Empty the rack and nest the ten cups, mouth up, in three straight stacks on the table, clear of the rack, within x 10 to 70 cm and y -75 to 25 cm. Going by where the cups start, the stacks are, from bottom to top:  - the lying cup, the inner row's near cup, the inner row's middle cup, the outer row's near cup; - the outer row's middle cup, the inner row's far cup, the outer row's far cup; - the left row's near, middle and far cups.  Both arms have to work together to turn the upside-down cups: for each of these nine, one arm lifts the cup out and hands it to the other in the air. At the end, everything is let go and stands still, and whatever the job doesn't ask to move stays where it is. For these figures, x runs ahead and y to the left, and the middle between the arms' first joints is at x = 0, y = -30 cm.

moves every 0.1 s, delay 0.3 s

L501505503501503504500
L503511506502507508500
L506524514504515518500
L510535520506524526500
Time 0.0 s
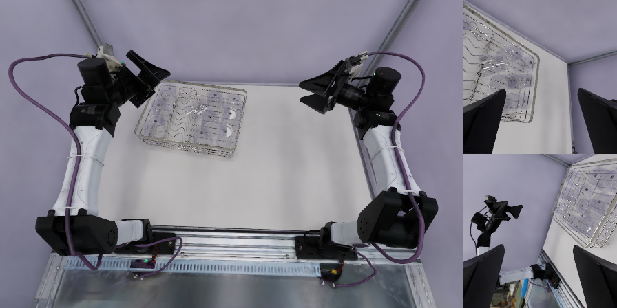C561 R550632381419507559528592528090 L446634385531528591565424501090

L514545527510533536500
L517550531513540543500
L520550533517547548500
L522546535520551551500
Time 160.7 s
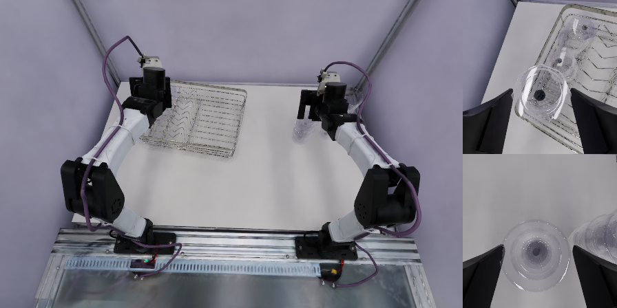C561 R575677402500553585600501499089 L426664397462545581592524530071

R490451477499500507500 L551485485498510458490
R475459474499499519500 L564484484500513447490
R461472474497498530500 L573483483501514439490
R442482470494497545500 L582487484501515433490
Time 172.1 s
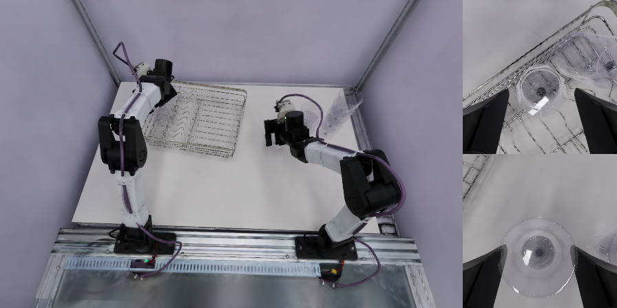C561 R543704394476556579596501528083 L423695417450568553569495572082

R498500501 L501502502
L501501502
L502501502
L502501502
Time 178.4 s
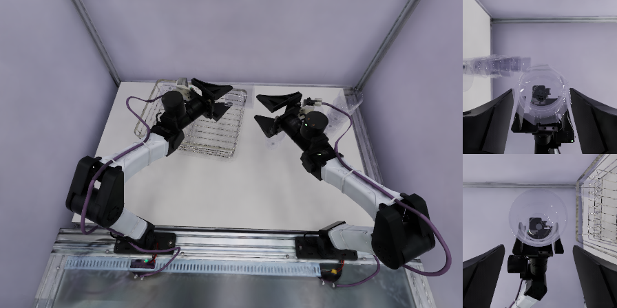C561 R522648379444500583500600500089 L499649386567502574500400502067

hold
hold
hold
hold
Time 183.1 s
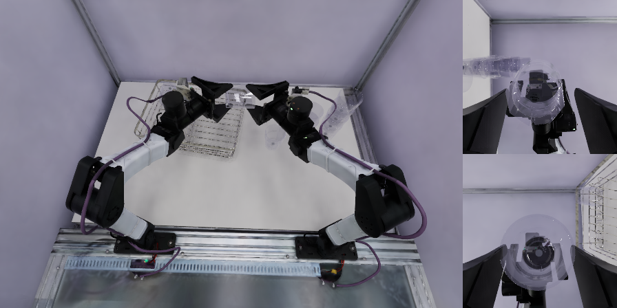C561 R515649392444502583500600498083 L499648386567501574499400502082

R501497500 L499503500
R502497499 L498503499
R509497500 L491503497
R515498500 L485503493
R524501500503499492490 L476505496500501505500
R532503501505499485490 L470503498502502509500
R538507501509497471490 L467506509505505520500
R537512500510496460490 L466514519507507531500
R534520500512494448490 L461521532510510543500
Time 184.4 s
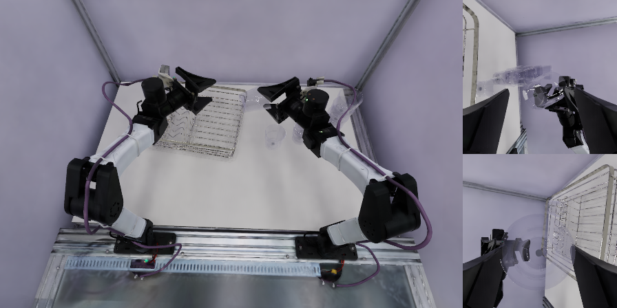C561 R528653394447515584537593507083 L482650396565512575526404493082

R529545496514495434490 L437563546507513574500
R522538496513495442490 L434560544507512573500
R520534497512496450490 L431556543507511571500
R519528499507499464490 L434548539506510565500
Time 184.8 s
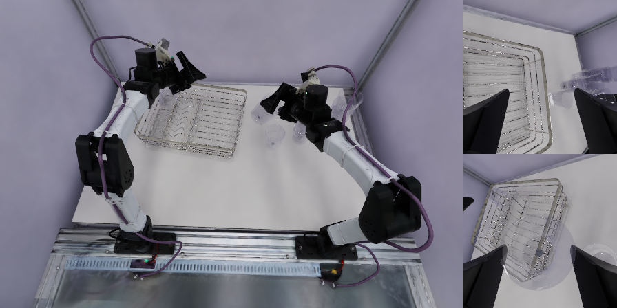C561 R535663393456535583582553521083 L467661416555537575574436477082

R518524500503501475490 L437540536506508560500
R514513502502501486490 L448528528505506548500
R509510501500501492490 L458519522504505539500
R506510500499500495490 L471507513503503525500
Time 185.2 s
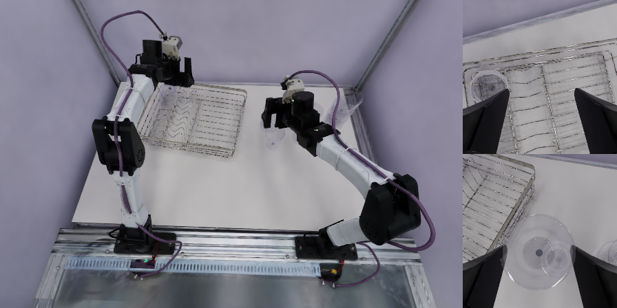C561 R537670392469543585595511529083 L450675432533556576593493465082

R504509499498501496490 L481499507502502516500
R504509499498501497490 L488497503501501509500
R503509499 L492496502501500505500
R502509499 L493496502501500503500
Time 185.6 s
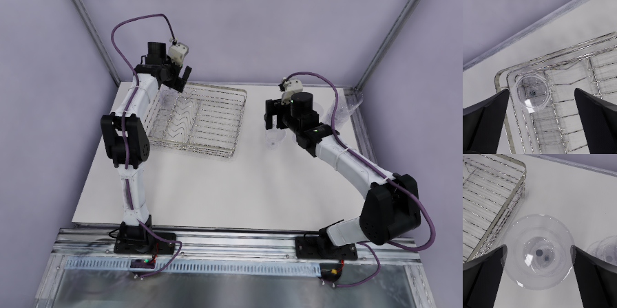C561 R539671392473543586596503529083 L440682439517561578588526460082

R501507499 L494497502
R500504499 L495497501
L497498501
hold
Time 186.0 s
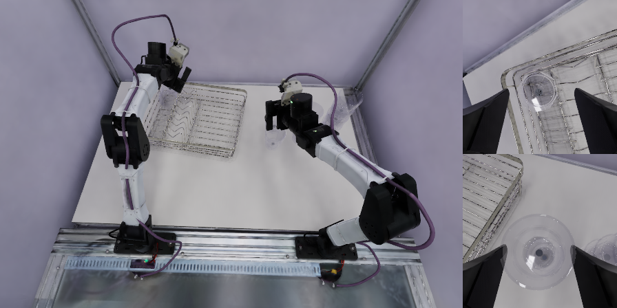C561 R540672392474544586596501528083 L439682439515561578586531460082

hold
L501502499
L501504499
L501504499
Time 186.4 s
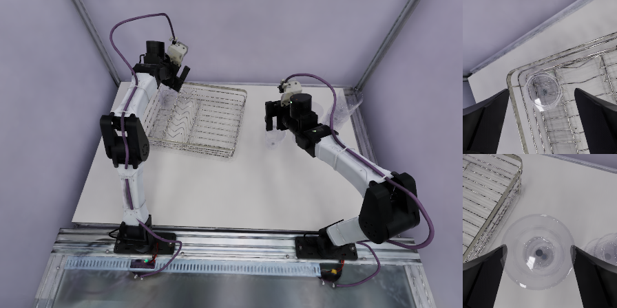C561 R540673392474545586596501528083 L437680440514560579586532461082

L501503499
L501502499
hold
hold
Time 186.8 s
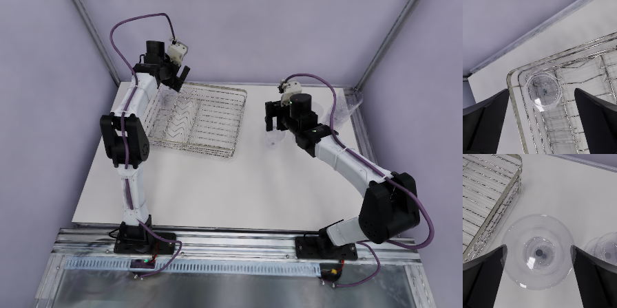C561 R540673392475545585596501528083 L437681440514560579586532460082

hold
R503499500 L501505500499500500500
R506500500501500501490 L500509500498500500500
R510503499503500502490 L497519500496500500500
R513505499505499504490 L495528501494500500500
R512502501508499505490 L492534501493500500500
R510493505512500507490 L489535501493500500500
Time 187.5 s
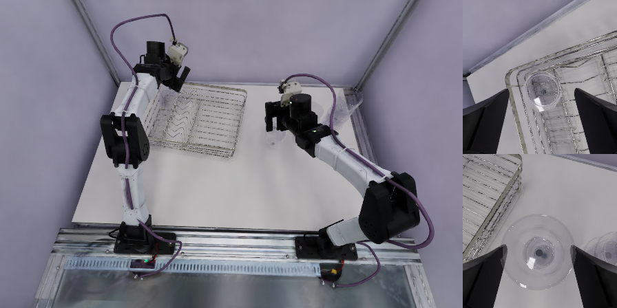C561 R540675392475546585596501528083 L437682440514561578586532460082

R504484507513499506490 L490527500495501500500
R501484506511499505490 L492519500496501500500
R501485506508499504490 L497509500
R502486506506499503490 L501505500
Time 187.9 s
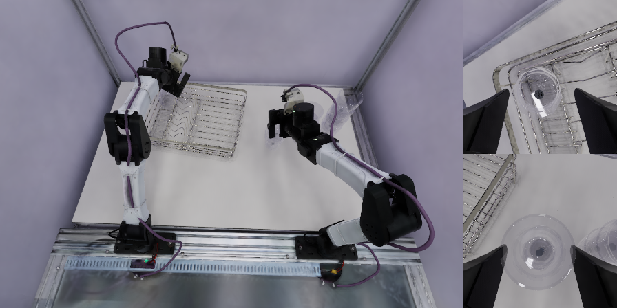C561 R543681390474545586596503528083 L435692440512567574586530459082

R502486505505499503490 L502502500
R502486505505499502490 L502498501
R502488504505500502490 L502497501
R501489503504500501490 L502497501
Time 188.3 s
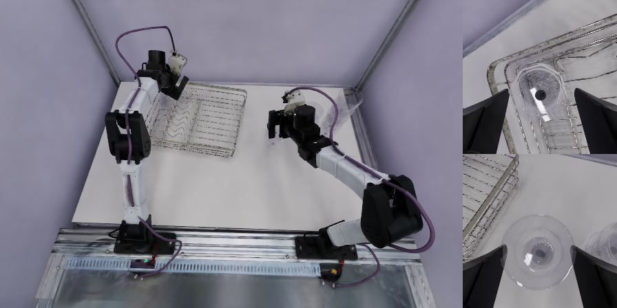C561 R543680390473541587596503528083 L433696440511569572586529459082

R500492501 L502498501
R501497500 L501498501
hold
R501502500
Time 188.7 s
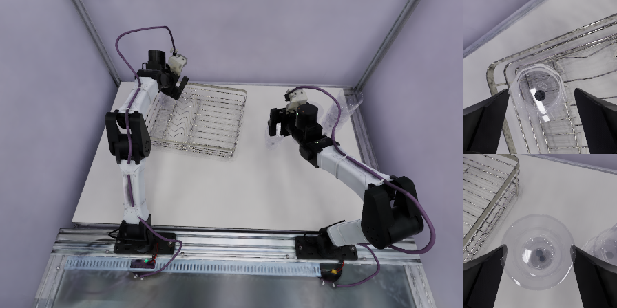C561 R543677391472537588596504529083 L433696440512569572586529458082

R500502500
R500502500 L500502499
R500502500
R500502500
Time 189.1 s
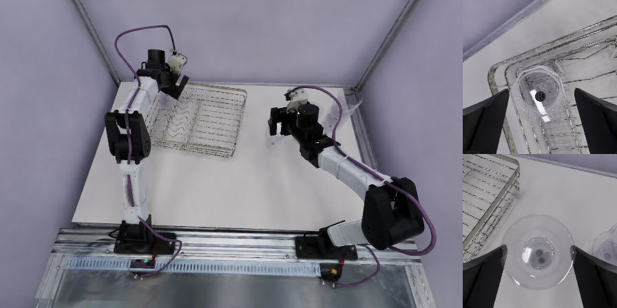C561 R543676391472536589596504529083 L434695441513568572586529457082

R500502500
R500502500
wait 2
R500507500498500500490 L500501499500500500468
R500513500496500499490 L500501499500500500468
R499524501494500498490 L500501499500500500477
R499535502491500497490 L502502498499500499482
R499542503489500496490 L503499498499500499482
R499541502489500496490 L504497498499500499482
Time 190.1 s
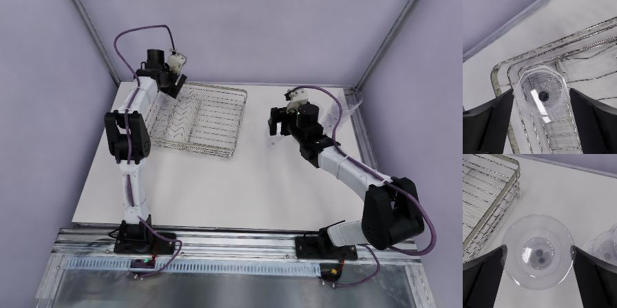C561 R543676391472537589596504529083 L433695441513568572586529458069

R500530501492500497490 L506483497
R500519500495500498490 L508468496
R500511500497500499514 L509448495502500498490
R500508500498500500508 L510430496507501497490
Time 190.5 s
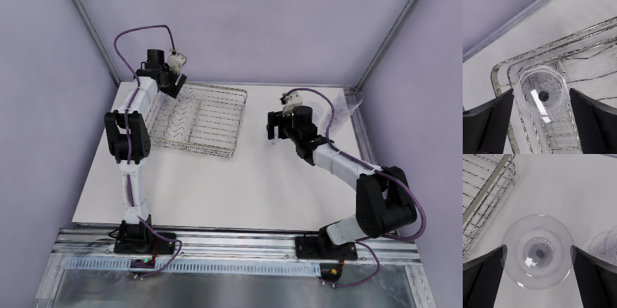C561 R543687392473545585596503528083 L433695441513568572586529457069

R500508500498500500507 L507426491514504494490
R500508499 L502425484520506491490
R501504497 L499423479526508487490
R502499494497500499500 L501412482534509483490
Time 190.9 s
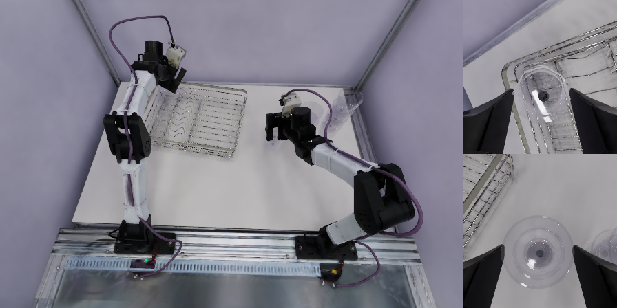C561 R543689393473546585596503528089 L434686440514568572586528457069

R504485489497500499500 L511411487533507476490
R505471484497500499500 L522419488528505470490
R504457481497500503500 L538426484516501462490
R501449482498501507500 L548432478506498455490
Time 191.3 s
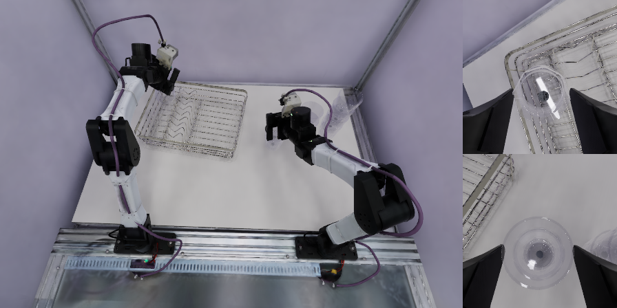C561 R543689392474547584596503528089 L433677430524559577587523456069

R493458482494501519500 L559435468496496447490
R486472482489502529500 L565437460491495440490
R477477482484503542500 L577444452486495435490
R469472482482504552500 L582448448484495431490
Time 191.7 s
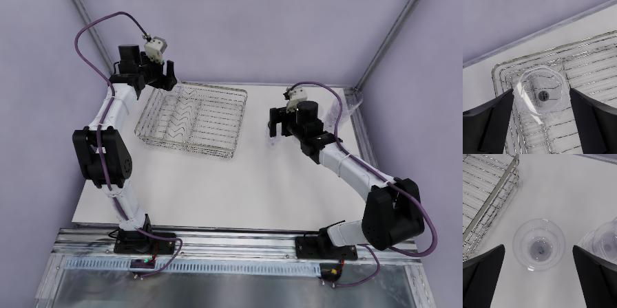C561 R544675389472544585596505529089 L440665425538542582591497459069

R462461482482504562500 L584453448484494430490
R459452481482504568500 L584456449484493430490
R458449482483505571500 L580455454487493435490
R460452482482504571500 L574453460489491439490
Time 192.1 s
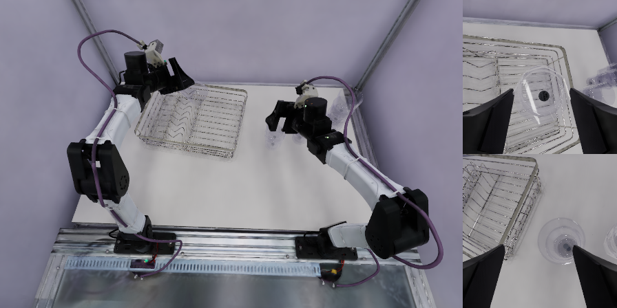C561 R540669386461540583589540522089 L462660409553534578576441474069

R463456485483504565500 L558450471494490447490
R465456486486503560500 L545450478497489454490
R472461488490501547500 L523450491502489466490
R481468492493502536500 L508451499506490476490
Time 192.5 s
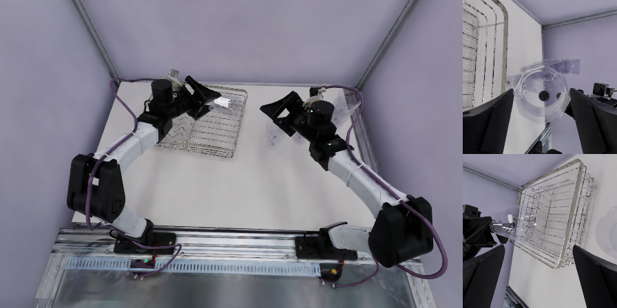C561 R531658382448521583550586509089 L489662391565524573535406499069

R492477496495502523500 L497453503509492484490
R496487498497502514500 L494458503510494488490
R495495496497500508500 L493464502509495491490
R494500495497499505500 L494467500509496493490
